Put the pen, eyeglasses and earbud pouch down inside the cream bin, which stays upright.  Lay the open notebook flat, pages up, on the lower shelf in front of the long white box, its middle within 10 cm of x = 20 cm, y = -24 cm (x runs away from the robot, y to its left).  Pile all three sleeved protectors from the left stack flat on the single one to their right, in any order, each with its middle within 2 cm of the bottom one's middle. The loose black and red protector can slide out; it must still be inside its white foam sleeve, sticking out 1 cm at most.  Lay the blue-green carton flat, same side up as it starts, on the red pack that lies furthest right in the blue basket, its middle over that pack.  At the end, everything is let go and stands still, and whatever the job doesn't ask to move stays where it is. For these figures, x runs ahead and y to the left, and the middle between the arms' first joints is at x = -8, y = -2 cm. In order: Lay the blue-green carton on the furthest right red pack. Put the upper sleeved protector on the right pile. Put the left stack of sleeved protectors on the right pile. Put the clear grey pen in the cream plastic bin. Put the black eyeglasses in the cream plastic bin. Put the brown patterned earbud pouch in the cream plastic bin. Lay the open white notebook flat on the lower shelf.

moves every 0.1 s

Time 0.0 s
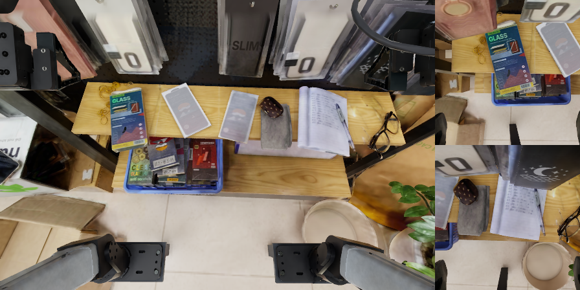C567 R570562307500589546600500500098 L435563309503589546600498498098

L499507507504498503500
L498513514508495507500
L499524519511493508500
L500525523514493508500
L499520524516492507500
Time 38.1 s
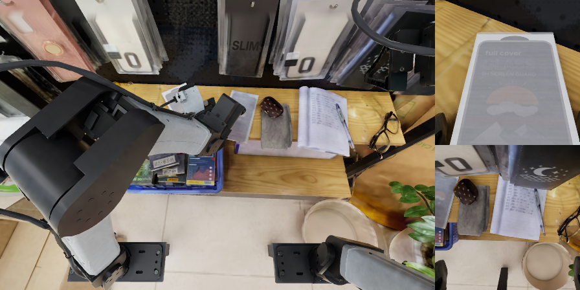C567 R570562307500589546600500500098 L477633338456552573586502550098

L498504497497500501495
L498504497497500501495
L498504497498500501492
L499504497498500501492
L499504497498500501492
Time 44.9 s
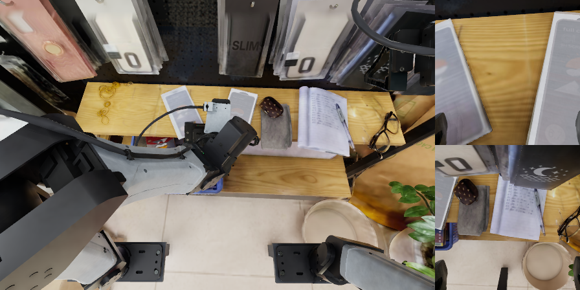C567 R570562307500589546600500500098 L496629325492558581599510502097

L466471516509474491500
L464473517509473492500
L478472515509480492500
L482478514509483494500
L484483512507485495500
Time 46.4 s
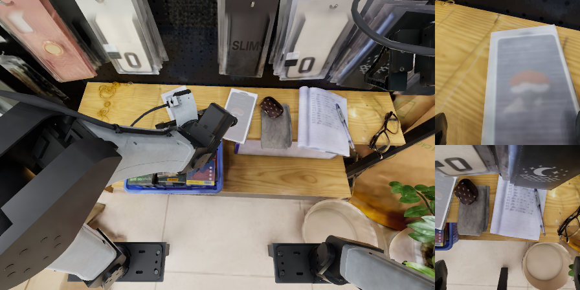C567 R570562307500589546600500500098 L474629329462555574591510540097

L511484510508500492500
L511484510508500493500
L510484510507500493500
L510485510507500493500
L509485510507500493500
L510485509507500493500
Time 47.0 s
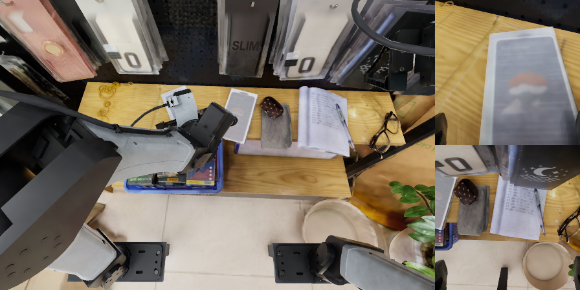C567 R570562307500589546600500500098 L474629330462555575591509540097

L510485509507500493500
L510485509506500493500
L509485509506500493500
L509485509506500494500
L510485509506500494500
L510485509506500493500
L509485509506500493500
L509489517508498492500
L509492524510496490500
L510493529512495489500
L512488533513494487500
L513487529512496488500
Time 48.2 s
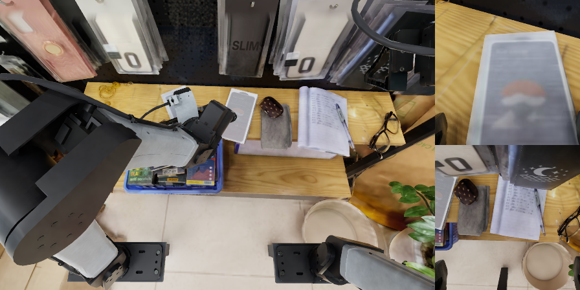C567 R570562307500589546600500500098 L474632334461553575590505543097

L511489523511497490500
L510491518509498491500
L509493516508498492500
L506495512505498494500
L504497509503498496500
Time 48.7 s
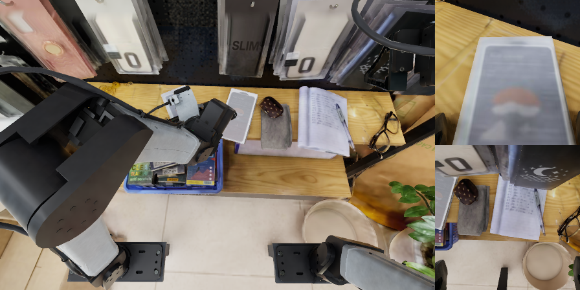C567 R570562307500589546600500500098 L475633336461551576589501545097

L503497507501499497500
L502499504500500498500
L502500501498500499500
L500502499497501500500
L499503497496501501500
L499503497496501501500
L499503497496501501500
L499503497496501501500
L499503497496501501500
L499503497496501501500
L499503497496501501500
L500503497496501501500
L500503497496501501500
L499503497496501501500
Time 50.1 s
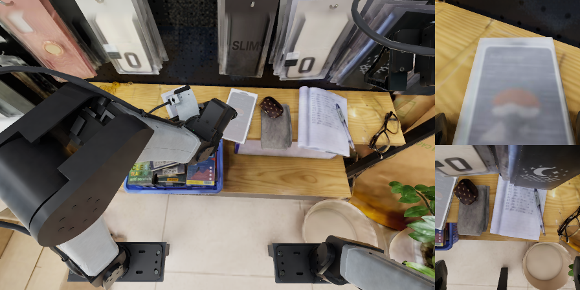C567 R570562307500589546600500500098 L475633336460551576589501546097

L499503497497501501500
L499503497497501501500
L499503497497501501500
L500503497497501501500
L499503497497501501500
L499503497497501501495
L499503497497501501495
L499503497497501501492
L499503497497501501492
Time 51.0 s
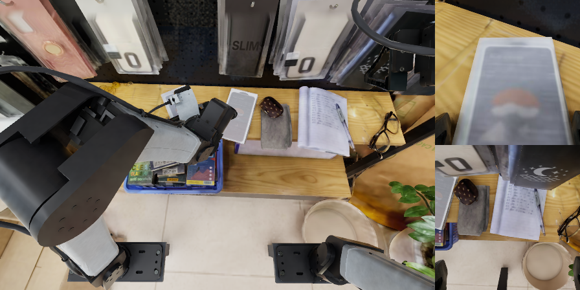C567 R570562307500589546600500500098 L475633336461552576589501545090

L499503497497501501492
L499503497497501501492
L499503497497501501492
L499503497497501501492
L499503497497501501495
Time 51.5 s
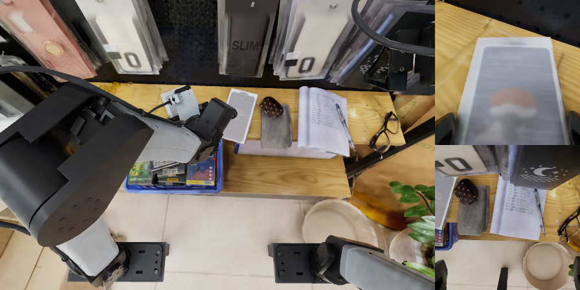C567 R570562307500589546600500500098 L475633336461552576589501545084

L499503497497501501495
L502491496498501500506
L506480496498502499500
L511468493499504499500
L518458494502506498500
